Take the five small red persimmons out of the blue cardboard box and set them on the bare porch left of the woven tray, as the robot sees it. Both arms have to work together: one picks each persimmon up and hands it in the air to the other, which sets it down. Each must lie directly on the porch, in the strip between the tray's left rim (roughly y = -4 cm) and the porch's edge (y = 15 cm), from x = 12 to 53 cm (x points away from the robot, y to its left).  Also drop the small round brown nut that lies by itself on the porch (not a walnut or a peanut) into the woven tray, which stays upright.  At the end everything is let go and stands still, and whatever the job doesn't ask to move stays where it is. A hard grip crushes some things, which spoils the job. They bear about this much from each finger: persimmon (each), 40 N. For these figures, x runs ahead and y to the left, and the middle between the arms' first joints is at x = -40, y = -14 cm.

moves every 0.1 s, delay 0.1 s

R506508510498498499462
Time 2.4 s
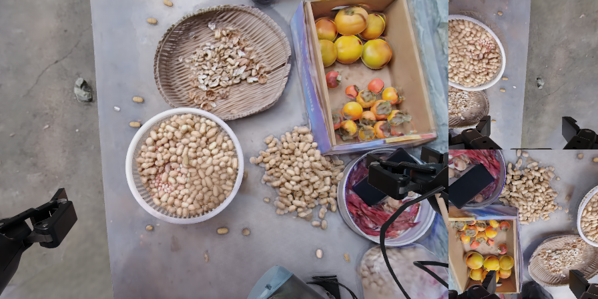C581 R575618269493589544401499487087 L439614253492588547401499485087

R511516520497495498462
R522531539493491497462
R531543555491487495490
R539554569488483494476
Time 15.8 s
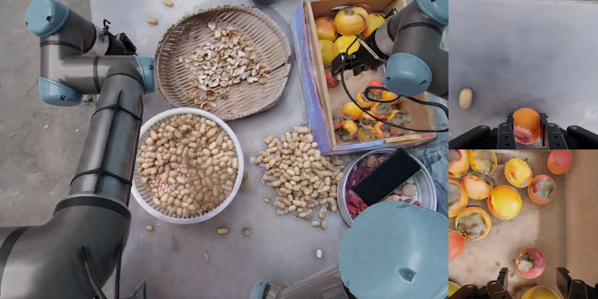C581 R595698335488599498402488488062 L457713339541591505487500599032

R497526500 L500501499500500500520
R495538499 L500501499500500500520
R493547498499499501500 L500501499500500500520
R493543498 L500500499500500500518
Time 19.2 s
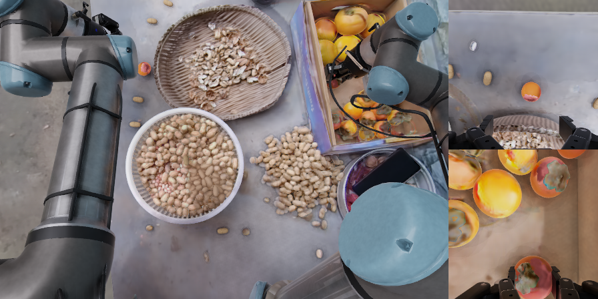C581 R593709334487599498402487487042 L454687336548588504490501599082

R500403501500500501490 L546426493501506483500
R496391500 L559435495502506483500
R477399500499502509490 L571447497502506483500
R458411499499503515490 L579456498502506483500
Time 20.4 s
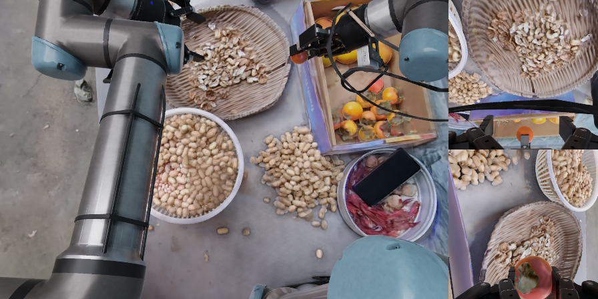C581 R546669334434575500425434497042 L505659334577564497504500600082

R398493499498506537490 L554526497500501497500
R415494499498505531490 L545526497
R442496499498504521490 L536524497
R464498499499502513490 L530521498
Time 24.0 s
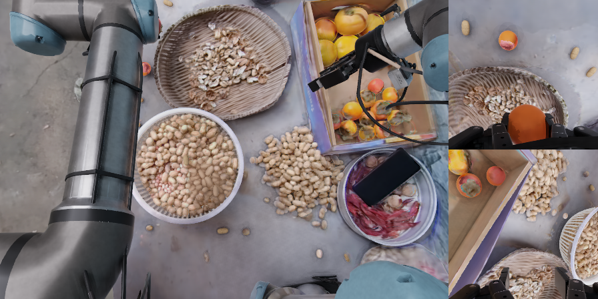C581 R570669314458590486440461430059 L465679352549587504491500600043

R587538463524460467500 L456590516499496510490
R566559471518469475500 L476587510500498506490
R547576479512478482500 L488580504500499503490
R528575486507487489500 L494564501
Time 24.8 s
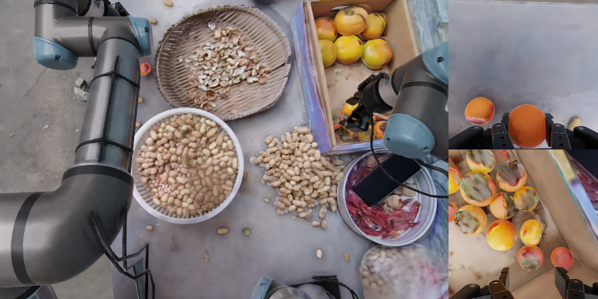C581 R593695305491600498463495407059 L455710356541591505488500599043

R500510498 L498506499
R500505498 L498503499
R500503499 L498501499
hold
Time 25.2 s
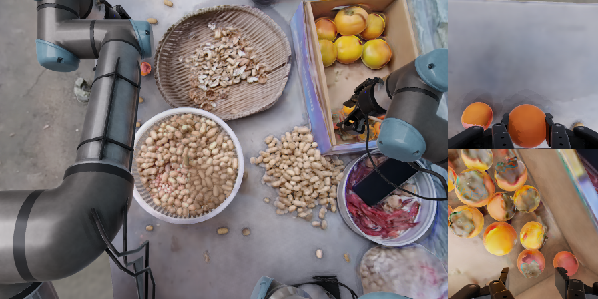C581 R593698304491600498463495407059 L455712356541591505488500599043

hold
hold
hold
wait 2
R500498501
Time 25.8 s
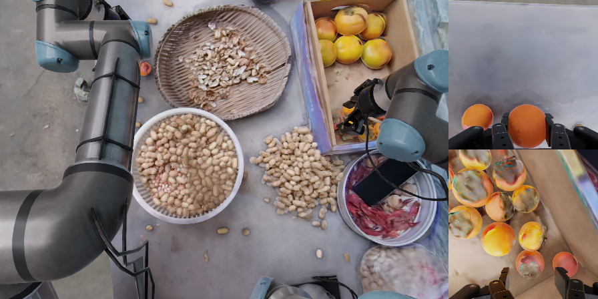C581 R593698304491600498463495407059 L454712356541591505488500599043

hold
hold
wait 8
R499513499 L501501500500500500520
R497526499 L501501500500500500520
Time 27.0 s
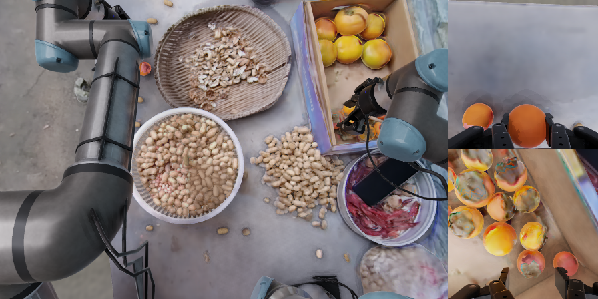C581 R593697304491600499463495407059 L454712356541591505488500599043

R496538499 L501501500500500500520
R495545499500500499500 L500501500500500500520
R496541499 L500501500500500500517
R497536499
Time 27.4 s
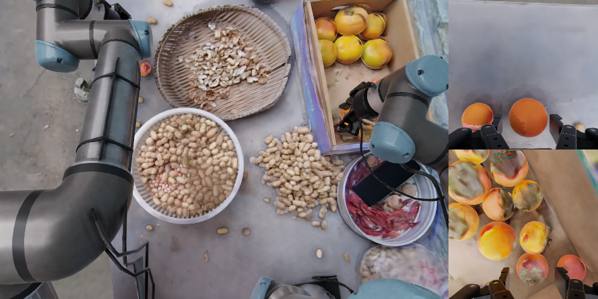C581 R592706305491600499463496407059 L454712356541591505488500599063

R498525498
R499516499
R499510499
R500506499
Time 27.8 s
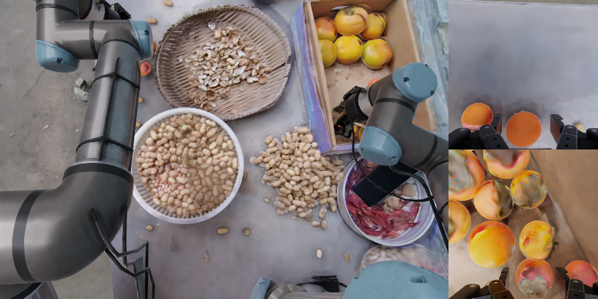C581 R592711304492600499463496407059 L454712356541591505488500599063

R500504499
R500502499
hold
hold
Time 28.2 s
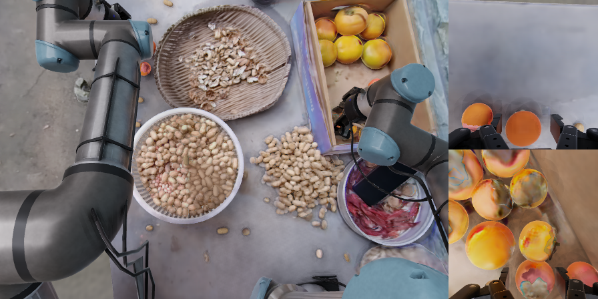C581 R592712304492600499463496407059 L454712356541591505488500599063

hold
R500500500500500500460 L497493499499500500519
R500500500500500500460 L494486499499500500519
R500500500500500500460 L489471498500500500519
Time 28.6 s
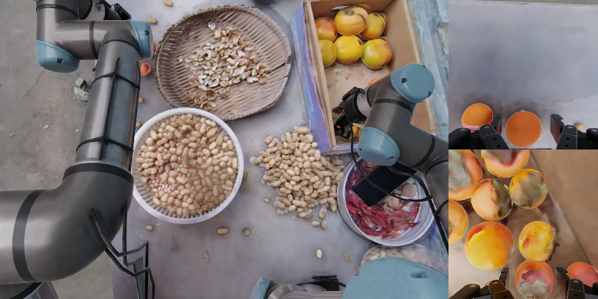C581 R592712304492600499463496407059 L454712356541591505488500599063

L485458497500500499519
R500500500500500500460 L486441494501500497507
R500500500500500500461 L489430490501501495500
R500487500500500500461 L497423486501502492500
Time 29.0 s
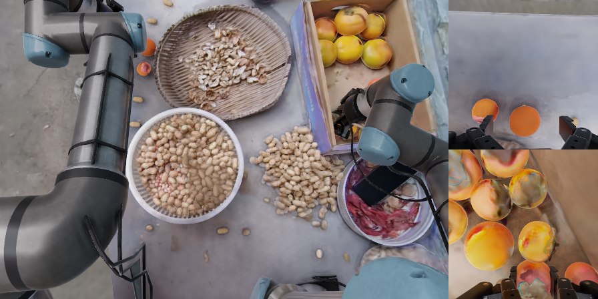C581 R592712304492600499463496407039 L451702355542591504488501599082

R500474500500500500461 L504418482501503490500
R500448500 L515419479501504488500
R501426501 L524420477501505486500
R499408501 L538427476502505485500
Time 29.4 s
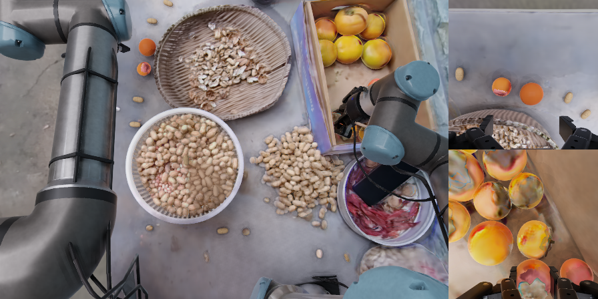C581 R592705304491600498463495407039 L453684350549587503491502600082

R498395502500501501490 L549434476502505484500
R483401507496507505490 L560446477502505484500
R469409512493513510490 L569456477501506485500
R445432520487523518490 L575463478501506485500
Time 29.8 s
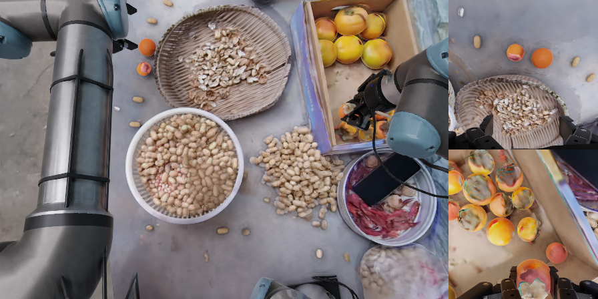C581 R590682305489599497461493408039 L465670345560580502495501600082

R426451527482530525490 L578468479501506485500
R411469533478537530490 L580470480501505485500
R402481537475540533490 L580472480501505485500
R398487540473542535490 L580474480501505486500
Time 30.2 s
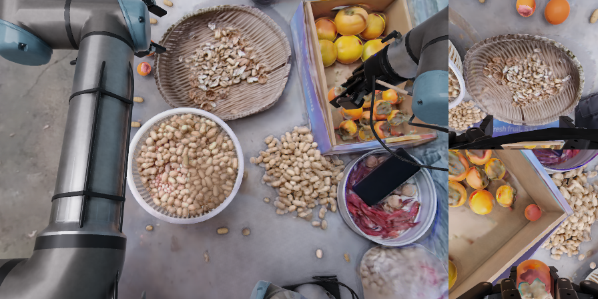C581 R572671312467594488443470423039 L483663340570572499500501600082

R396490542473543535490 L579477480501505486500
R395491543472544536490 L576488483501504489500
R395492544472544536490 L573499486501503491500
R399492543473543535490 L565511490501502494500
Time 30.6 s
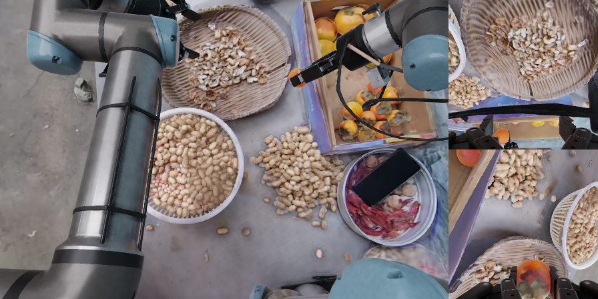C581 R547669321436576487435438456039 L502659336577564497504501600082

R403492542474541534490 L559520493501501496500
R418494535478535529490 L548522495
R432494529482528524490 L540524497
R454496519487519516490 L533522497
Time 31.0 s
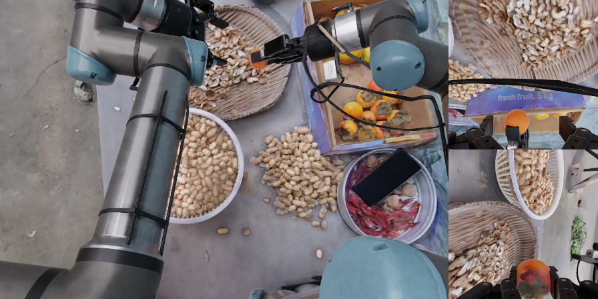C581 R525668331416555498446416491039 L515664334579562497504500600082

R472497512492512510490 L527519498
R485498506496506506490 L519513499
R493499503498503503490 L513508499
R497499501 L507504500
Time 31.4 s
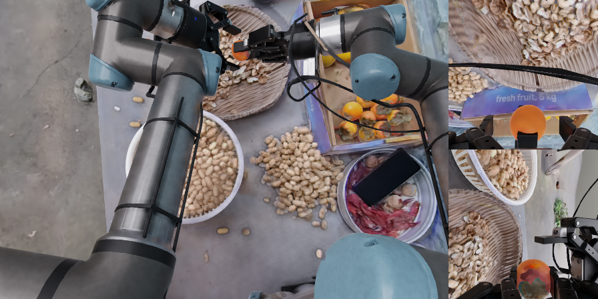C581 R518667334412547503453412502039 L521668334579561497504500600082

L504502500
L502501500
hold
hold
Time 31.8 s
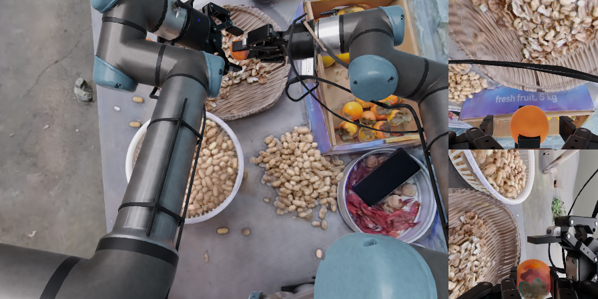C581 R518667334412547504453412503039 L522669334579561497504500600082

hold
L500500501
L500500503
L499500503
L499499503
L499499502
hold
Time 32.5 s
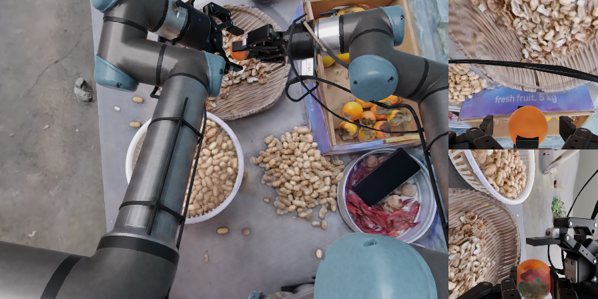C581 R518667334412547504453412502039 L522669334579561496505500600082

hold
hold
L499499501500500500460
L499499501500500500460
L500500500500500500460
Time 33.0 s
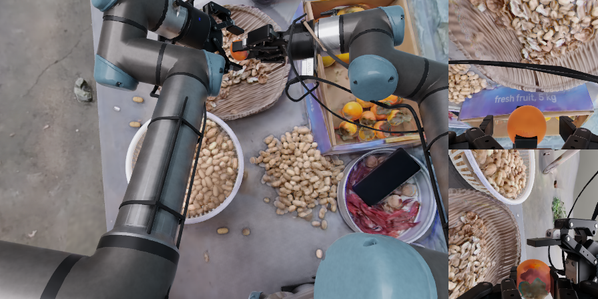C581 R518667334412547504453412502039 L522669334579561496505500600082

hold
L500500500500500500460
L500500500500500500460
L501500500500500500460
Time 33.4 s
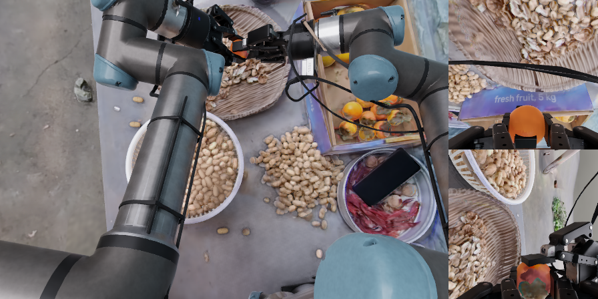C581 R518667334412547504453412502039 L522669334579561496505500600042

L501500500500500500460
L501500500500500500461
L500500500500500500461
L500500500500500500461
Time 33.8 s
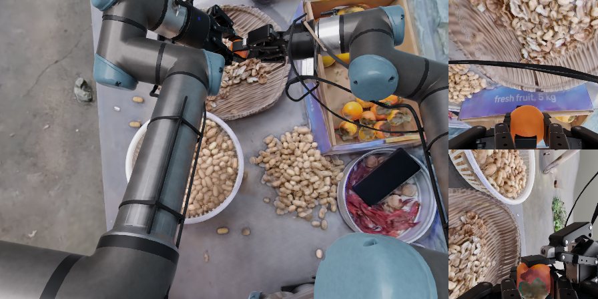C581 R518667334412547504453412502039 L522669334579561497505500600038

hold
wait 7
R499499500500500500517 L500499499
R499498500500500500517 L500498499
R512491500500500500517 L490491500
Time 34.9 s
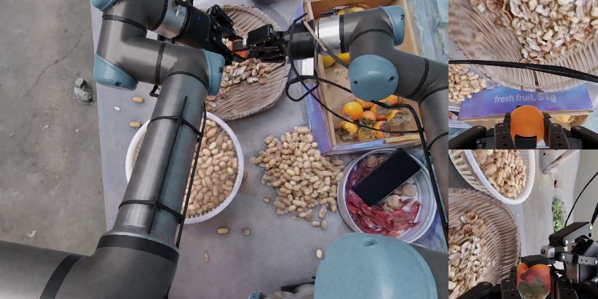C581 R518667334412547504453412502039 L522669334579561497505500600038

R525485499501499500517 L479485501
R550484497505490494514 L455484508500499504490
R570487495510480488500 L433483515500498506490
R584494493516468481500 L415494524500496511490
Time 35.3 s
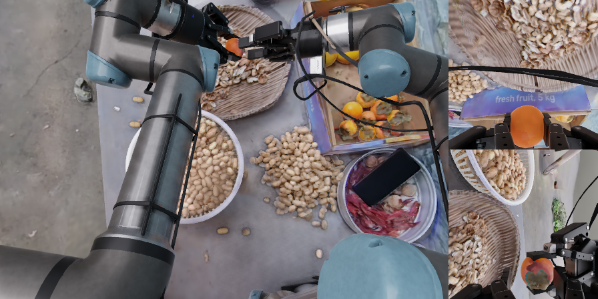C581 R525664334413549502451413498056 L516666335578562497504500600038

R592502491520459476500 L403504531499495514490
R596508490523452473500 L397514535499494516490
R598511490524449471500 L393521538499494518490
R600513491525447470500 L391523539499494519490
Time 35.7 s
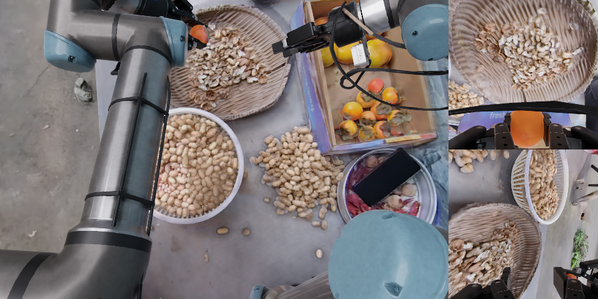C581 R547664332427567484441427465056 L493667343570571500500501600038

R600513492525446470500 L390525540499494519490
R601513493525446469500 L390525540499493519490
R601513494525446469500 L390526540499493519490
R601513495526446469500 L391528540499493519490
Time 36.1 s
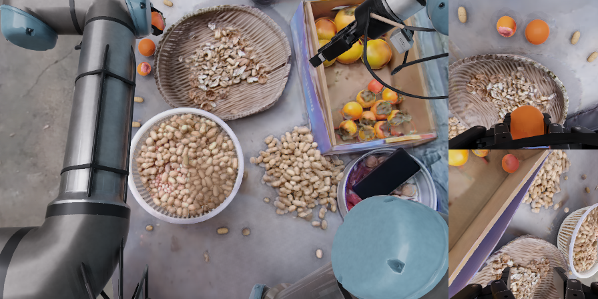C581 R570667330456586475450453427056 L467673353558581503494501600038

R601511495526446469500 L392530539499493519490
R601512495526446468500 L407544534499494516490
R601511495526446468500 L422558529499495514490
R598523496525449469500 L447574520499497509490
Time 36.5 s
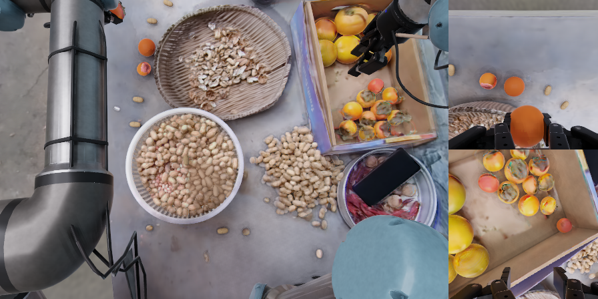C581 R594670329490598484481483403056 L443682363545589505489500599038

R596534497523451470500 L468587512499498506490
R580556500518463477500 L484581507500499503490
R565575502512473483500 L493573503
R546576502507484489500 L497558500
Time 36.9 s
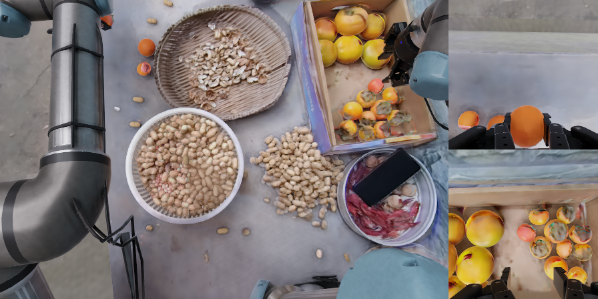C581 R615680329515599504516502401056 L436701366541591505487500599038

R531573503503491494500 L498546500
R519554501501496497500 L499531499
R511535500 L499519499
R506521500 L499511499
